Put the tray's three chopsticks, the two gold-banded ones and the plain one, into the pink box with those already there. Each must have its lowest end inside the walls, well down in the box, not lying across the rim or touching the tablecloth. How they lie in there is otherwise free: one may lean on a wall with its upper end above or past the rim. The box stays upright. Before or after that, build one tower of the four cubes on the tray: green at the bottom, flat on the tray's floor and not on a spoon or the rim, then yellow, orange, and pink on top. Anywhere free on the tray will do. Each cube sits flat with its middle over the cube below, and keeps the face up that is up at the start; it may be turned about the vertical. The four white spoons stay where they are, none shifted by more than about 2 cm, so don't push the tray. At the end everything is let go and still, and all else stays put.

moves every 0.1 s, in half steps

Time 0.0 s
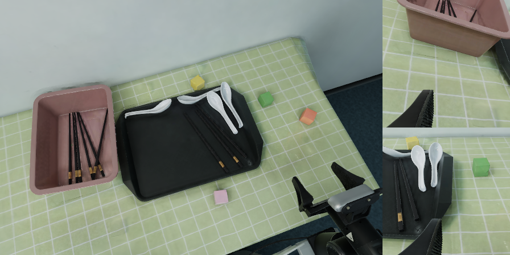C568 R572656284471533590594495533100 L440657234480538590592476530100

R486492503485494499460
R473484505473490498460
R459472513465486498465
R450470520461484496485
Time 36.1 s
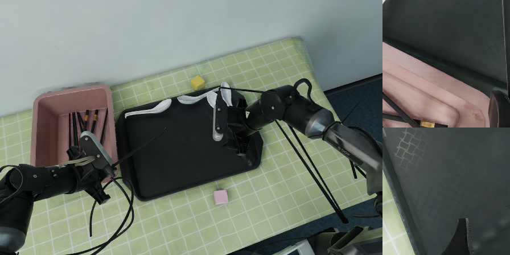C568 R523667311466594508505493600061 L450659286537584539564507424004

R564516552498550499500 L430506527499446497497
R564516552496550499500 L431510525497446497497
R564516552496548499500 L431514525497446497497
R564518552496548499500 L429516525497446497496
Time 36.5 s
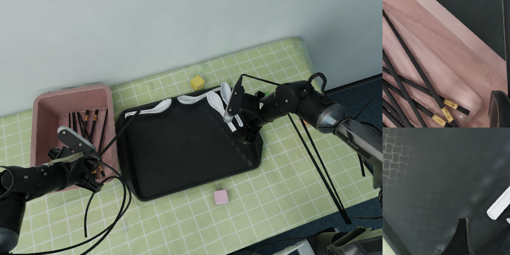C568 R532667320468593516532495595061 L440661290526584548584505445004

R566520552496548499500 L428514527497446497497
R566524552496550499500 L426512526497446497497
R566526552494550498500 L426510528497446497497
R564524552494550498500 L425508530499446497497
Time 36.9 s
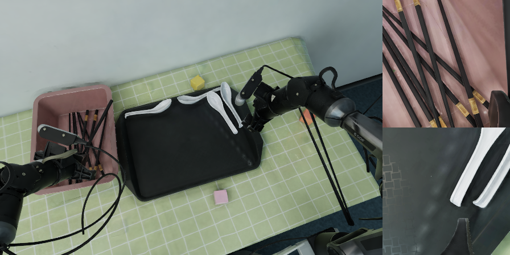C568 R541670328473594522557497582061 L430663295514585551596502472004

R563522553496548499500 L425506530499446497497
R565518556498548499500 L430506527500450500497
R561516555498546499500 L438504524500456500497
R545514540499534497500 L456500516500470500497
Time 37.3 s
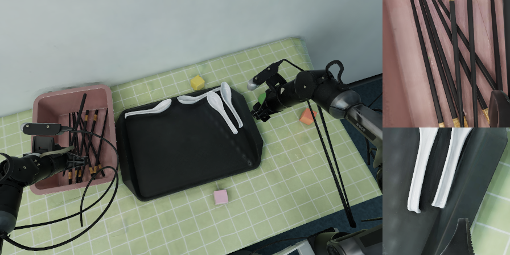C568 R550672335479594525576499565061 L421665299502586551600500497004

R538512535499530497500 L471496508502482501497
R537512533501526498500 L481494506502492501497
R537512533501526498500 L485494505503496503497
R532512529501522498500 L488494504
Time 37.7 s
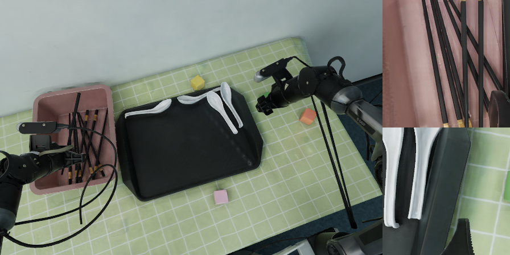C568 R554672339483595527583499555061 L420665299500586551600500501004

R527510525501518498500 L489496502
R524510522501514498500 L489496502
R525508520501514498500 L491496501
R523508519501514498500 L493496502
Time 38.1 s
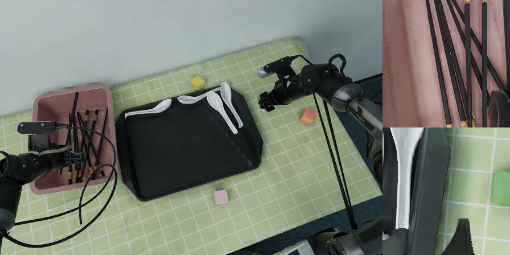C568 R557673342485595528588500547061 L418665300498586551600501502004

R523508519499514497500 L496498500
R521510518499512497500
R517510513499508497500
R513510505
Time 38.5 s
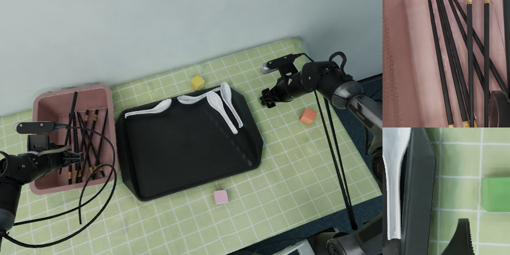C568 R558673344487595529591500542061 L418665300498586552600501502004

R511508504
R511508504
R509508503
R510510502
R508508501
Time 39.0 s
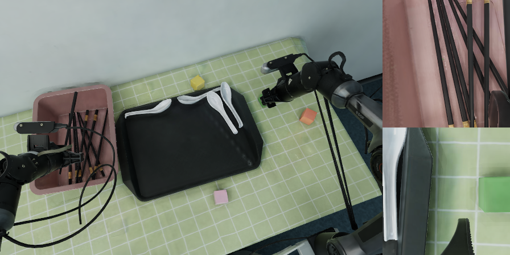C568 R559674345488595529591499542061 L418665300498586552600501502004

R506504500
hold
hold
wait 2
R492522516 L500514500494500500497
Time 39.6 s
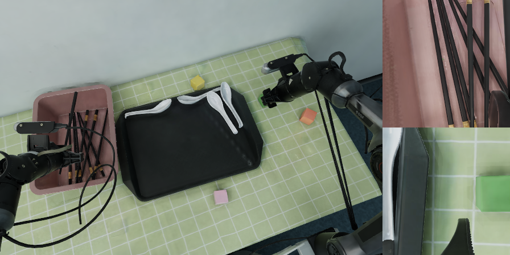C568 R560675345488595529591499541061 L418665300498586552600501502004

R484542532500502500500 L501532498490500498497
R482556536 L503550499484500498497
R481558534504502501500 L506562496480500497497
R485554522 L507566494477500498497
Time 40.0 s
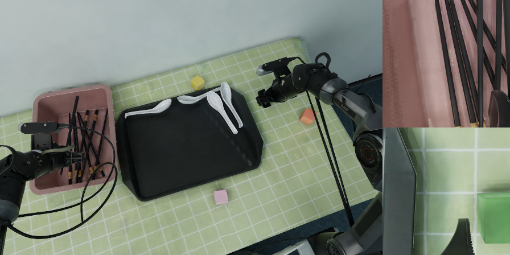C568 R559684349489596527592499540061 L416672300497589546600502503004

R486550514 L511564493475500497497
R488530508 L511562493477502498497
R489516500 L511558493478502496497
R491506497500500500460 L512540492484502496527
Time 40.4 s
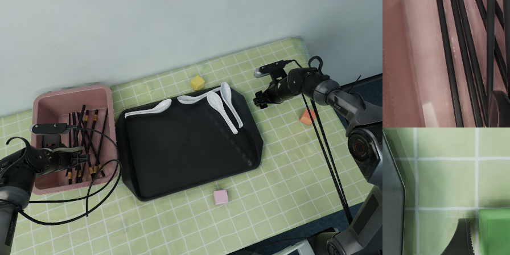C568 R558689351489595529592498539061 L416679300497592538600502503004

R491504495500500500460 L512524492488500498527
R491504495500500500460 L511512493493500497518
R493504495500498500469 L511510493494502498500
R495504496500498500469 L511510493494502498500
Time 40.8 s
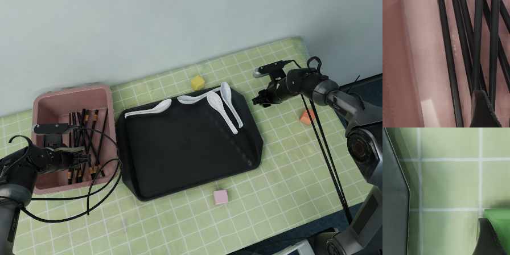C568 R558689351489595529592498539032 L416681300497593536600502503030

R497502497500498500469 L511510493494502498500
R497502497 L511510493494502498500
R489470489500500500490 L515476493496500499532
R483438483500502500490 L520442492498500499532
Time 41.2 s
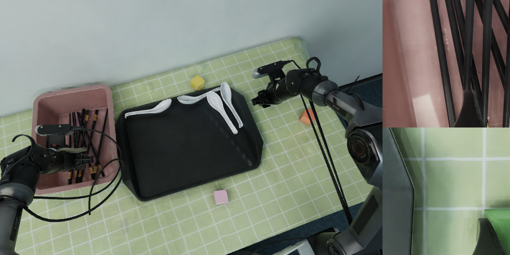C568 R557688350489595529592498539032 L419681299498594533600501503051

R473434475500508500490 L522416491500500500518
R469440475500512500490 L524402494
R468454477500512500490 L522406493
R459462472500516500490 L537424486
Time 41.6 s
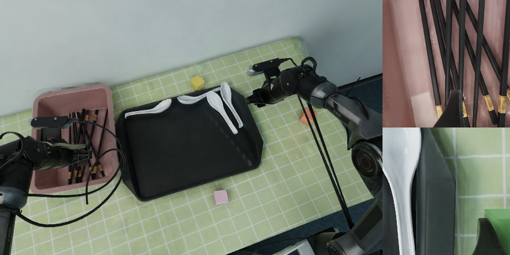C568 R550680346491595530594498535032 L423667298498594533600501502061

R451462467500520500490 L553436479504498501500
R444464462500522500490 L569462476506498500500
R443466458500524500490 L575484470506496500500
R443466458500524500490 L577500471508496501500
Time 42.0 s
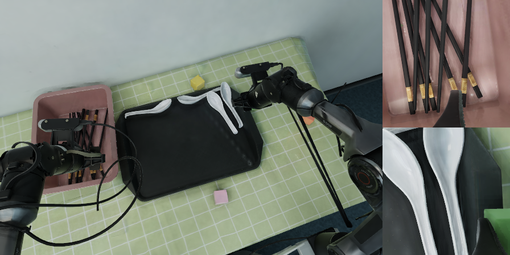C568 R540676340494595531597498525032 L434662293498594534600501503061

R443464459501526498490 L575502477510496502500
R443464459501526498490 L573502480512496502500
R441462463503526499490 L573500480512496502500
R440470465502526501490 L573500480513496500500
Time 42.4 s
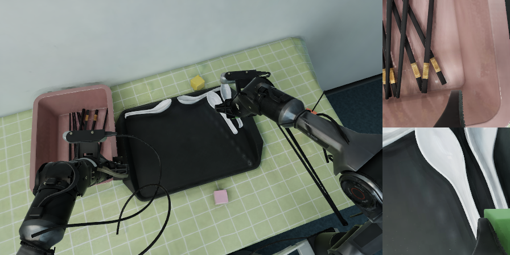C568 R530673333499595531599496514032 L446664289497593536600502504061

R440476465502528501490 L573500480513496500500
R440490465502528501490 L575500481513496500500
R441504463501528498490 L575500481513496500500
R443516464501528498490 L576502479513496500500
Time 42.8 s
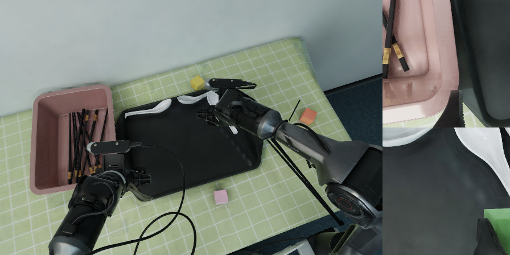C568 R517672326503595532600497499032 L461665284495592539600503506061

R444522466501526498490 L576502479513496500500
R447528470501526498490 L578502480513496499500
R451530471501526498490 L578502480513496499500
R472518483503518499490 L578500480511496498500
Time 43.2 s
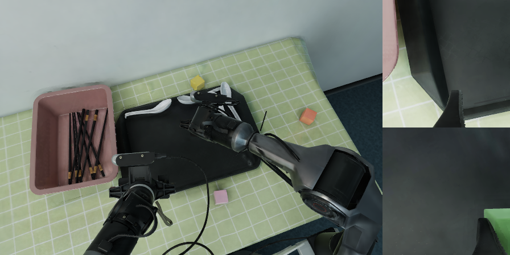C568 R507678319507595531599497486032 L474667280493590544600504508061

R491504497503510499490 L579502478511496498500
R502492507503506499490 L577504477510496497500
R505490510 L574510474508496501500
R505490510 L572514472506496502500
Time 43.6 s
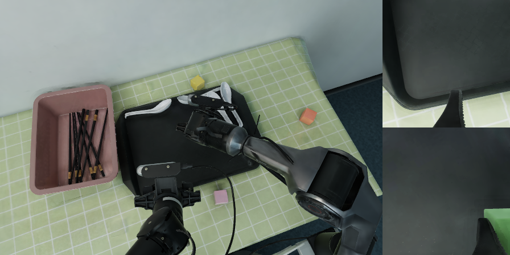C568 R506679319508595531599497484032 L488667276494587549600502509061

R505492508 L571516471506496502500
R506494507 L572514473506496502500
R504496506 L573512476508496501500
R505498504 L575512477508496501500
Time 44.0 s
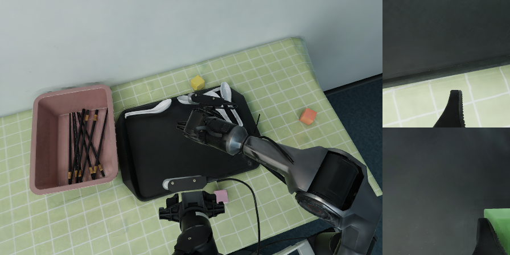C568 R506678319509594532598496483032 L501670271493585552599502510061

R503498503 L573514476508496501500
L546508485504496501500
L539508487504496501500
L538508489504496501500
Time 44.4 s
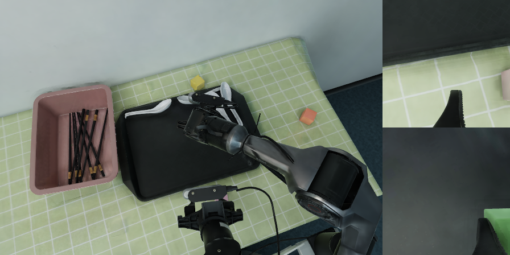C568 R507678320509594532598496483032 L511672268492584554599502512061

L541510487506496502500
L529508492
L521506495
L518504496
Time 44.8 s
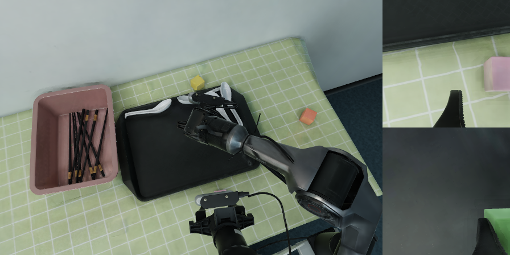C568 R507678320509594532598496483032 L517673266491583555599502513061

L517504496
L517504496
L514504497504498501500
L514504497
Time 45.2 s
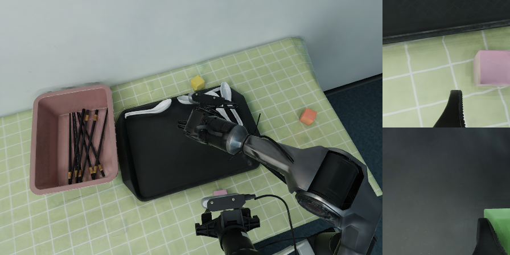C568 R507678320509594532598496483032 L520674265491583555599502513061

L512504496
L511502498
L504500500
hold
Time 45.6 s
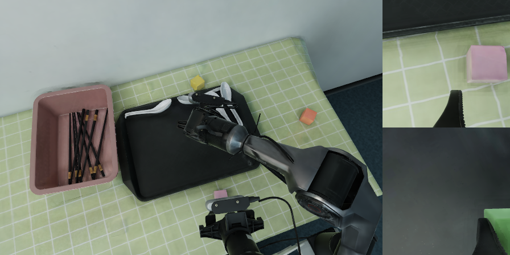C568 R507678320509594532598496483032 L522675264491583556599502514061

hold
hold
R503516516
R507532533
R505542532
